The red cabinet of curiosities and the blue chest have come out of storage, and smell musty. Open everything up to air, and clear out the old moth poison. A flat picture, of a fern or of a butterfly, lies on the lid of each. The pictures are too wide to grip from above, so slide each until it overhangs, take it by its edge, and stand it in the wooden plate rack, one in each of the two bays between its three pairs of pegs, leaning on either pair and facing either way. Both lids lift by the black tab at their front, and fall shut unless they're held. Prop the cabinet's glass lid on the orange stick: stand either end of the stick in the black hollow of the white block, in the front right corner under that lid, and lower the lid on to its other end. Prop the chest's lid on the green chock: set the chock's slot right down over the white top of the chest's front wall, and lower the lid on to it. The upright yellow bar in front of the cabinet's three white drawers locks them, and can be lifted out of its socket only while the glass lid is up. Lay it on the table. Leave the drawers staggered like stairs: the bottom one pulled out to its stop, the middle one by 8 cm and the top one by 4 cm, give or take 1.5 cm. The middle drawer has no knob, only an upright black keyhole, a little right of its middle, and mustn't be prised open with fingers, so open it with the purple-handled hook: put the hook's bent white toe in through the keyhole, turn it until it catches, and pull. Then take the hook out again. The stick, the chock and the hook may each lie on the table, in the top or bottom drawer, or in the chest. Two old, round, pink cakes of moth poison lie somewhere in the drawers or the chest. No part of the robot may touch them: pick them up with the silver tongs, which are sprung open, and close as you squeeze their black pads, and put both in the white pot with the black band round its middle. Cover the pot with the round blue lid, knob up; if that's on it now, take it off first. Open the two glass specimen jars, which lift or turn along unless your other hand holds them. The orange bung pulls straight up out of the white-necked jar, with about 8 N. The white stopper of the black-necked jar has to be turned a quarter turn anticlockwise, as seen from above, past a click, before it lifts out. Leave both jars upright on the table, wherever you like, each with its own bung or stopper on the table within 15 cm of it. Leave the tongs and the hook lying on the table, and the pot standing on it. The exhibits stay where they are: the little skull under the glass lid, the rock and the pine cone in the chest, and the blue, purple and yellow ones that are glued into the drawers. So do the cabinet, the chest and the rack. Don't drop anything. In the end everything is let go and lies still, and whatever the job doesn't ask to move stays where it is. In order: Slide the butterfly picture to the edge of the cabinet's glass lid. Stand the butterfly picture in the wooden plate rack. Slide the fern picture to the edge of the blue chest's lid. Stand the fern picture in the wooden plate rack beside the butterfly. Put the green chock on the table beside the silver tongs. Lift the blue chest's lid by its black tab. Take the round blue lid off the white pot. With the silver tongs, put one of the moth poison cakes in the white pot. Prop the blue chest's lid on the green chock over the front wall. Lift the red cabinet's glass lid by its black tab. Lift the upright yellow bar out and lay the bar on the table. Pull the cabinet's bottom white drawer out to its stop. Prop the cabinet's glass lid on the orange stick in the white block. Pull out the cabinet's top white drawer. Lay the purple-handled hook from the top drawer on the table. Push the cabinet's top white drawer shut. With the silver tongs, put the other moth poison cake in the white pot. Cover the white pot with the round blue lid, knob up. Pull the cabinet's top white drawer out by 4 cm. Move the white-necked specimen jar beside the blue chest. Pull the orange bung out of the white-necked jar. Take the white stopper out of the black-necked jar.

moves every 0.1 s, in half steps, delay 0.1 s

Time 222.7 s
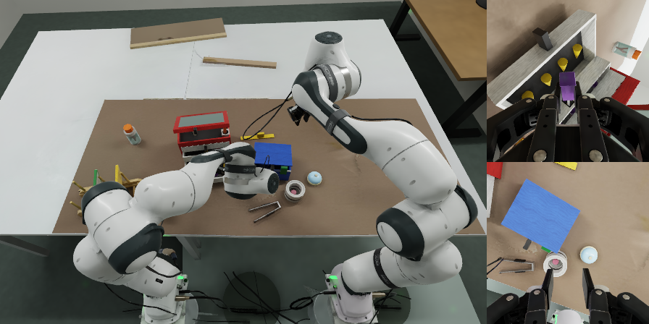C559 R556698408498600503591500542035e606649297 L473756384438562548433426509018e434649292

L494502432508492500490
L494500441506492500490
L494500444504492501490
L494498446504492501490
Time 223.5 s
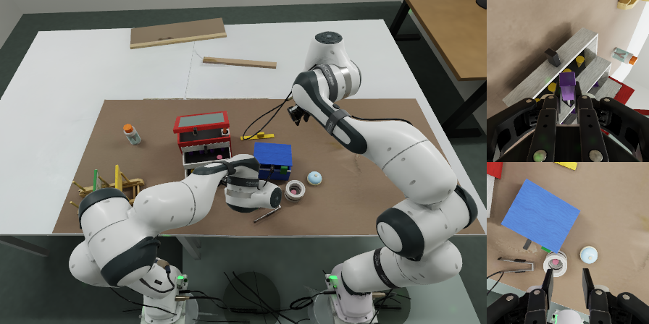C559 R556698408498600503591500542035e606649297 L474756376438561550433426507018e434649288

L501508484498496523490
L504510487495500538490
L508512491491502549490
L511514494490504556490
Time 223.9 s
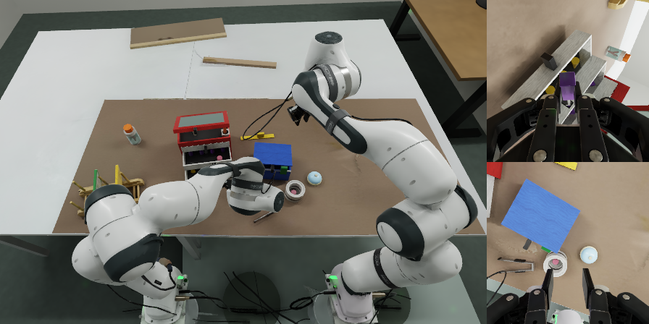C559 R556698408498600503591500542035e606649297 L473756375432553551444418509018e437650293

L511516494490504559490
L511512494490504561490
L510508495490506561490
L510504495492506563490
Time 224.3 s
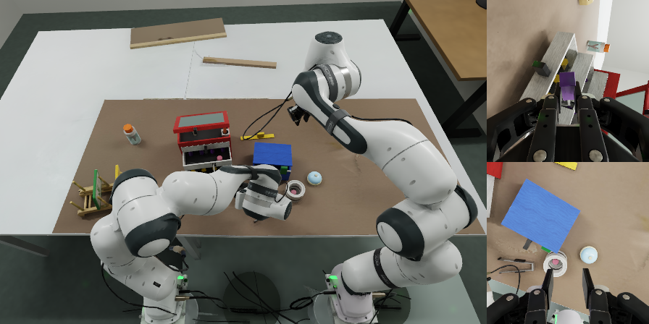C559 R556698408498600503591500542035e606649297 L473758375421533552470406515018e445656306

L508500494492506563490
L505496491495506560490
L499494489496506555490
L501492490499504540490
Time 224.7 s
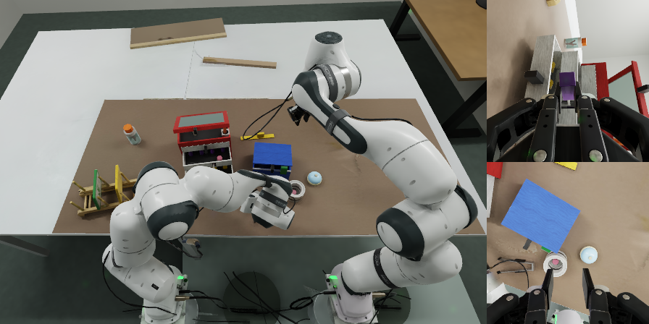C559 R556698408498600503591500542035e606649297 L473758374418512556499402520018e453662314

L501492490501500523490
L502490491502498513490
L501488493502496507490
L501488493502496507490
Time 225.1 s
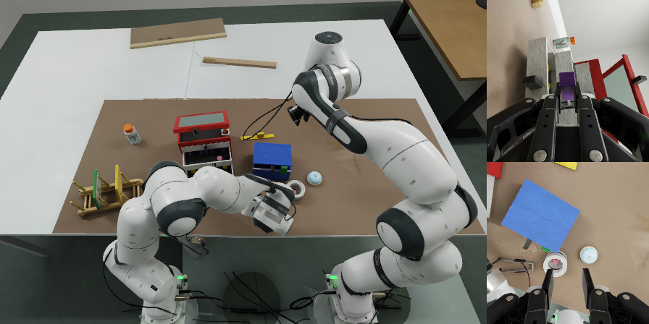C559 R556698408498600503591500542035e606649297 L473759374418506557507402520018e456665317

L501488493503498506490
L502492491
L501496493
L501498496
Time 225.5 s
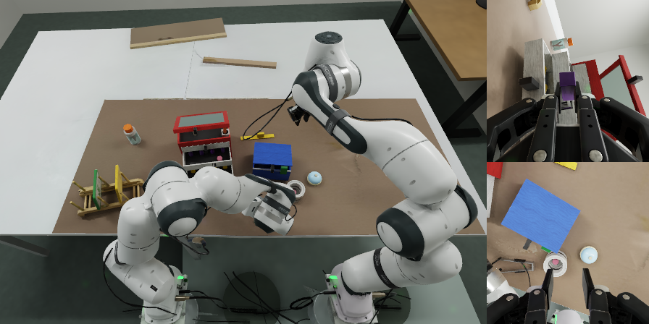C559 R556698408498600503591500542035e606649297 L473757374418503557510402520018e457666317

hold
hold
hold
hold
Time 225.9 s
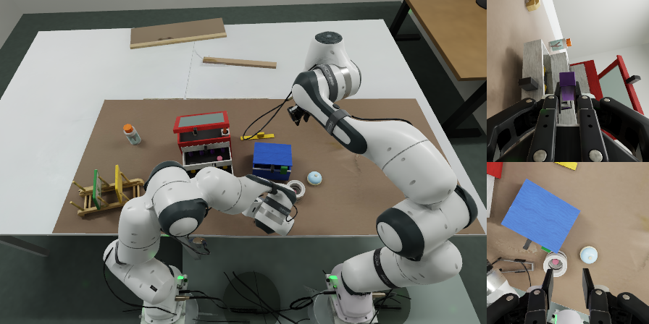C559 R556698408498600503591500542035e606649297 L474757374418503557510402519018e457666317

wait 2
L497502497498500496490
L497502497498500490490
L497502497498500487490
L497502497498500485490
L497500500499502486490
L499498501499502489490
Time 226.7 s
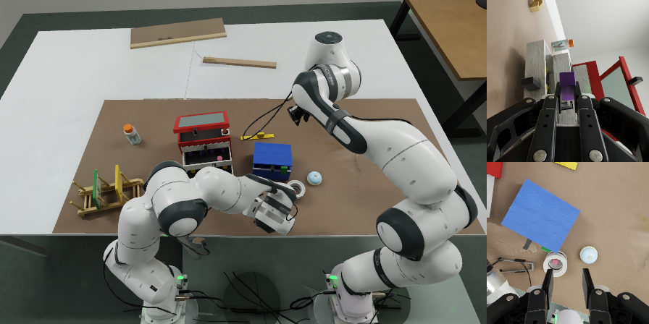C559 R556698408498600503591500542035e606649297 L474757373417505556507402520018e457666317

L497498503500502492490
L497500503498502493490
L497498494500502494490
L497498489500502494490
L498496482501502493490
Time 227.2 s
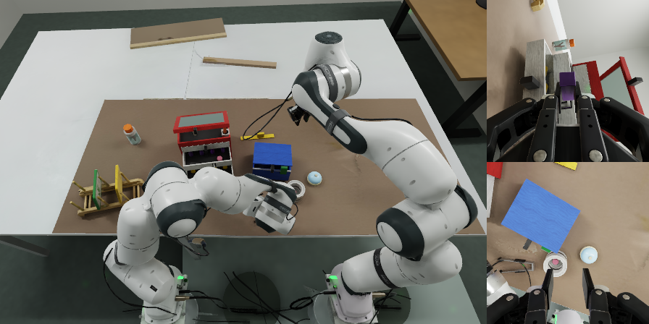C559 R556698408498600503591500542035e606649297 L474757373417506556506402520018e457665316

L498494479501502493490
L499492477500502494490
L499490477
L498490485
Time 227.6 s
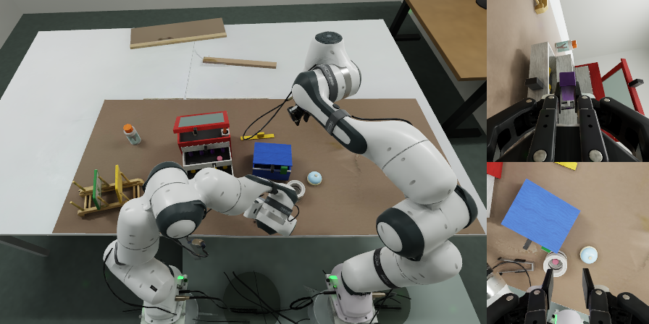C559 R556698408498600503591500542035e606649297 L475757370417508555505402521018e457665316

L495490490
L493490493
L493490493
L493490493
L493490496
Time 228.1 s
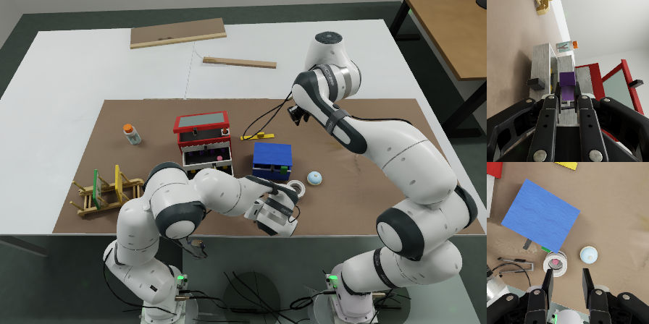C559 R556698408498600503591500542035e606649297 L475757369417508555504402521018e456664315

L494492497
L494498500
L497502500
L499506501
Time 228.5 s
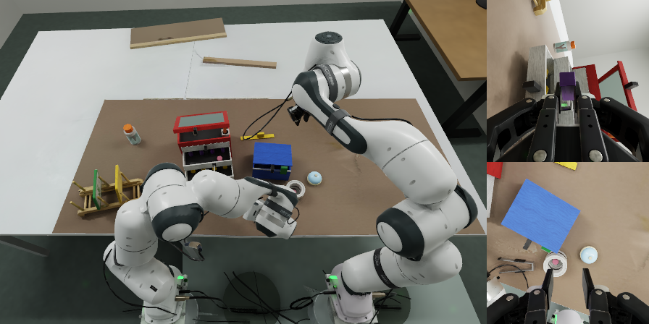C559 R556698408498600503591500542035e606649297 L474755368418508556504402520018e456663313

L500508503
L500506503
L500504503
hold
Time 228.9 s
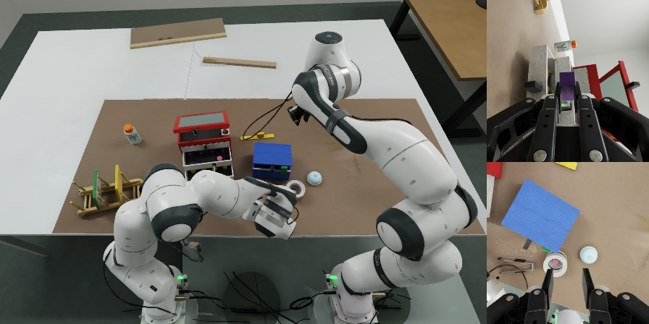C559 R556698408498600503591500542035e606649297 L474756369418508556504402520018e455663313

hold
hold
hold
L498488485501500499490
L494476471503498497490
